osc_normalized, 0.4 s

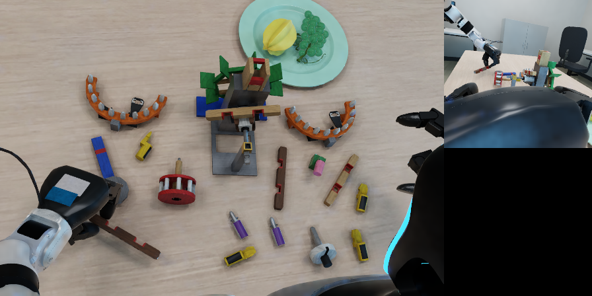R 258 -194 183, 16 99 0, 98 -16 16, 95, tips -40 25 131, -44 135 125, -59 42 53. L 194 263 40, -17 -33 -93, 81 -59 6, 15, tips 24 70 118, 22 90 117, 54 44 49. Camera 6 210 728, 41 -20 -89, -6 -98 19

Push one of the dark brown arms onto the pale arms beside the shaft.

[0.000, 0.000, 0.000, 0.000, 0.000, 0.000, -1.00, 0.000, 0.000, 0.000, 0.000, 0.000, 0.000, 0.000, 0.000, 0.000, 0.008, 0.071, -0.028, 0.064, 0.081, -0.184, 1.00, 0.000, 0.000, 0.000, 0.000, 0.000, 0.000, 0.000, 0.000, 0.000]
